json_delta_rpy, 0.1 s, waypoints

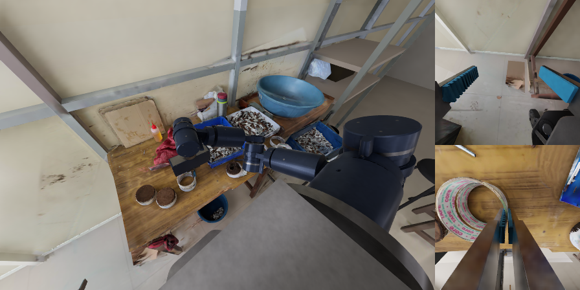R 465 -175 52, 0 0 -100, -13 -99 0, 4. L 414 424 -108, 72 -1 -69, 0 -100 1, 92. Base. Head -38 50. Camera 139 -50 656, 51 -41 -76, -62 -78 1

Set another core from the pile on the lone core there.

{"right": {"position": {"x": 0.9, "y": -0.6, "z": -3.9}, "rotation": {"roll": -0.1, "pitch": 0.2, "yaw": -0.3}, "grip": 0.31}, "left": {"position": {"x": -0.4, "y": 0.0, "z": -0.4}, "rotation": {"roll": 0.0, "pitch": -0.2, "yaw": 0.3}}, "head": {"pan": 0.2, "tilt": -0.1}}
